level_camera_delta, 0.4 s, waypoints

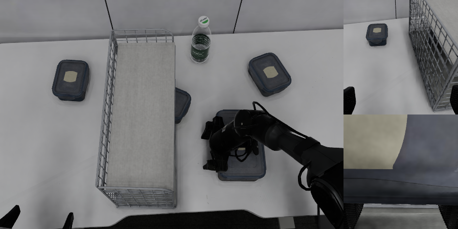R 98 889 285, -36 93 0, 1 1 -100, 78. L -250 678 85, 12 49 86, 99 0 -14, 99. Camera 937, 0 91 41, 100 0 0

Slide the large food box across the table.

R531499488500478499499
